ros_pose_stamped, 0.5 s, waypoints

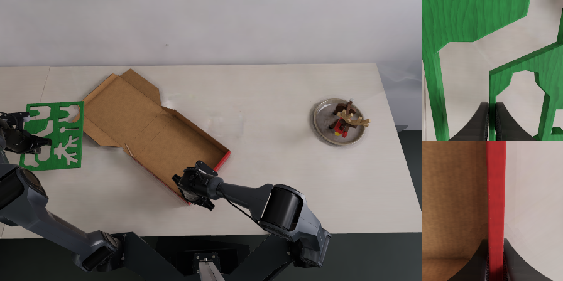R 168 44 33, -1 3 -100, -64 -77 -2, 8. L 324 575 105, 5 4 -100, 7 -100 -4, 6. Camera 7 -11 956, 37 -1 -93, -2 -100 0
right_pose: {position: {x: 0.1685, y: 0.0436, z: 0.0333}, orientation: {x: -0.940, y: 0.341, z: 0.010, w: 0.012}}
right_gripper: {position: 0.0083}
left_pose: {position: {x: 0.3244, y: 0.5749, z: 0.1055}, orientation: {x: -0.999, y: -0.035, z: -0.026, w: 0.021}}
left_gripper: {position: 0.0057}

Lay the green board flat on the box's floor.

right_pose: {position: {x: 0.1520, y: 0.0887, z: 0.0337}, orientation: {x: -0.908, y: 0.418, z: 0.012, w: 0.000}}
right_gripper: {position: 0.0000}
left_pose: {position: {x: 0.3243, y: 0.5749, z: 0.1055}, orientation: {x: -0.999, y: -0.034, z: -0.026, w: 0.021}}
left_gripper: {position: 0.0000}
